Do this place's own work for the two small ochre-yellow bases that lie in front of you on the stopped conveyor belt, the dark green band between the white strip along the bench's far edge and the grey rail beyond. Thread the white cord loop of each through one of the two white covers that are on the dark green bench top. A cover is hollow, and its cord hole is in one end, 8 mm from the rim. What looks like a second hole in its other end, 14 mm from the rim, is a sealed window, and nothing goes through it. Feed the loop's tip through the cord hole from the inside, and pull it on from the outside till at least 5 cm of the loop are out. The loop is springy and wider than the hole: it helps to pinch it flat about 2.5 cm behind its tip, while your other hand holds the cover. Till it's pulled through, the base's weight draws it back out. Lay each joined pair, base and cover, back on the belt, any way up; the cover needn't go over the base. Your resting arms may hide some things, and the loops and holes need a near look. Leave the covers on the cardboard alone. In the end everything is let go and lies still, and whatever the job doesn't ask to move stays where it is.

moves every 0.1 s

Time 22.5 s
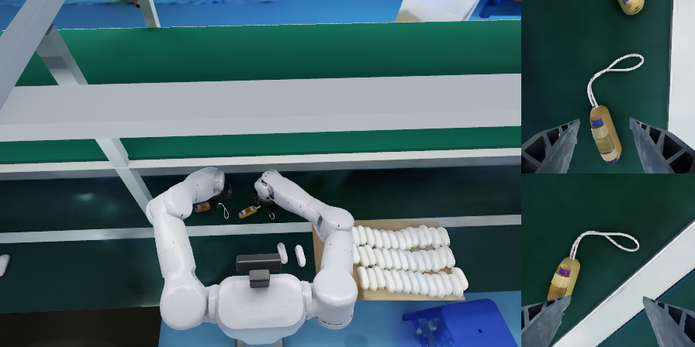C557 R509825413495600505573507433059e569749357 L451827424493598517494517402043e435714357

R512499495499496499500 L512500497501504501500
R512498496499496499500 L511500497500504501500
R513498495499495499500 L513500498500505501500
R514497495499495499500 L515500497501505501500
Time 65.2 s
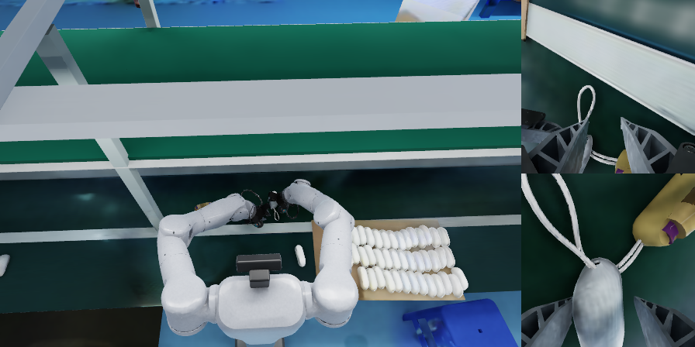C557 R519847434454585527414450511046e566741361 L514841412555581522426559467028e430749350

R502494498500500500505 L494490498
R505491499 L489488499
R506491500 L489487500
R506491500 L490487500
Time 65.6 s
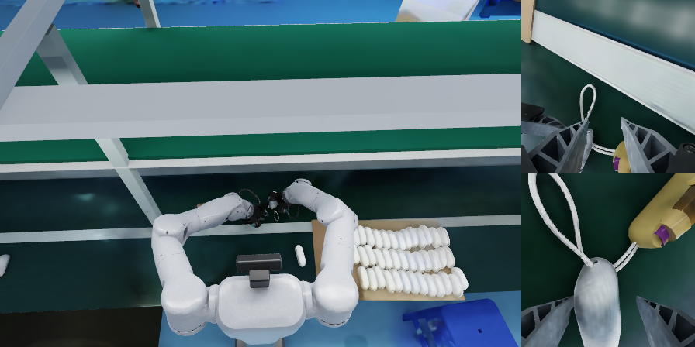C557 R519844433454585527414450511049e569738361 L511837411555581522426559468028e426747349

R506492499 L490487500
R505491500 L490487500501499499512
R504491501 L489487501501499499512
R502490502 L489488501500499500508
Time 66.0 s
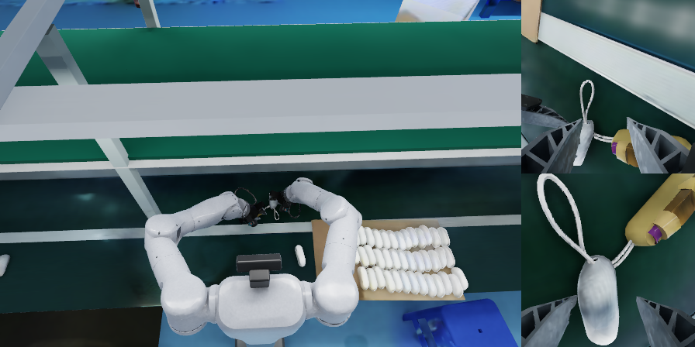C557 R520841433454585527414450511049e571735361 L507833410555580523427559467039e421744348

R502490502 L489487501
R502490501 L490487501
R503490501 L489487501
R503491501 L489488500
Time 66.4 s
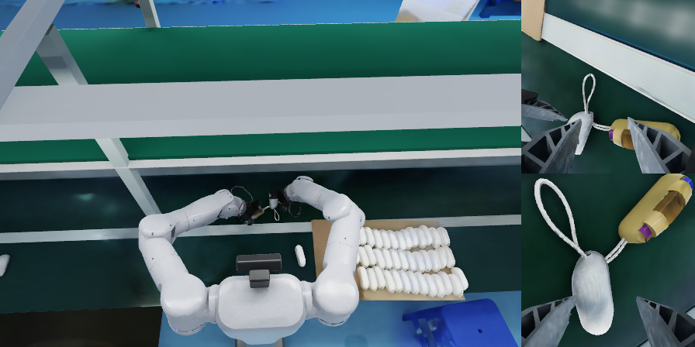C557 R520838433454585527414450511049e573732361 L503828409555581522426559467040e417741346

R502491502 L489487500
R502490502 L489487500
R502490502 L489487501e489498492
R502490501 L489487501e489499492
